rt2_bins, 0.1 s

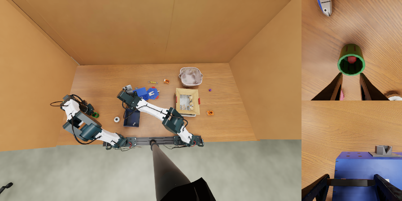R 358 191 130, 67 21 -71, 31 -95 0, 61. L 221 505 75, -3 -3 -100, 61 -80 1, 24. Camera 19 35 896, 35 -1 -94, -2 -100 0

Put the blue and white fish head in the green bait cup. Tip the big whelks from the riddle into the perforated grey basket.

0 128 128 128 128 128 128 86 128 128 128 128 128 128 190
